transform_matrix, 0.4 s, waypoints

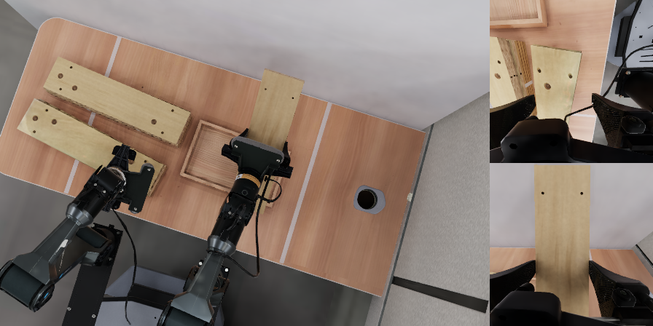R 363 -170 215, 81 -3 -58, 0 -100 4, 91. L 176 144 108, 14 13 -98, -99 -2 -15, 99. Camera 137 -197 1521, 12 4 -99, 33 -94 0
right matrix: 0.581 -0.003 0.814 0.363 0.031 -0.999 -0.026 -0.170 0.813 0.040 -0.581 0.215; gripper: 0.091
left matrix: 0.040 -0.989 0.143 0.176 -0.991 -0.021 0.133 0.144 -0.128 -0.147 -0.981 0.108; gripper: 0.099

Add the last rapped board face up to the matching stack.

right matrix: 0.171 0.134 0.976 0.384 0.011 -0.991 0.134 -0.099 0.985 -0.012 -0.171 0.258; gripper: 0.051
left matrix: 0.116 -0.984 0.135 0.111 -0.984 -0.132 -0.120 0.048 0.136 -0.119 -0.984 0.108; gripper: 0.100
